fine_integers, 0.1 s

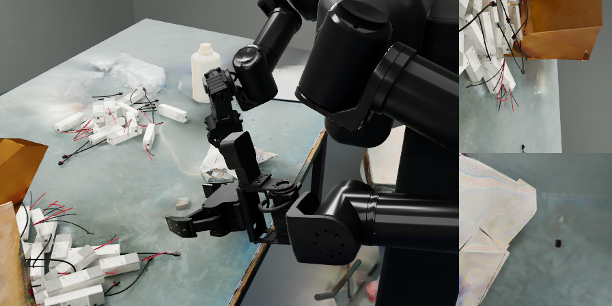R 349 -231 46, -1 -26 -96, -84 -53 15, 9. L 255 230 199, 95 -15 -28, -15 -99 -1, 107. Camera -115 939 753, 32 -81 -49, -93 -37 0
34884,-23123,4556,25491,-13761,1748,911,25503,23030,19883,24426,-2003,18286,10740

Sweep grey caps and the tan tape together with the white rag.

33910,-20525,4575,24232,-15743,1265,0,25503,23030,19884,24426,-2003,18286,10740
